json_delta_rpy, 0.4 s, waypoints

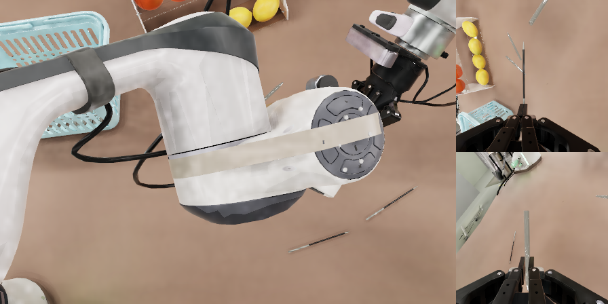R 362 -117 130, -59 48 -65, 81 38 -45, 8. L 285 67 251, 38 33 -86, -84 -27 -48, 2. Camera 7 -2 851, 39 14 -91, 8 -99 -12

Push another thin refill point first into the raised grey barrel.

{"right": {"position": {"x": -0.1, "y": 0.0, "z": -0.1}, "grip": 0.00}, "left": {"position": {"x": 57.2, "y": -26.7, "z": 10.7}, "rotation": {"roll": 28.1, "pitch": 6.3, "yaw": -22.8}, "grip": 0.01}}
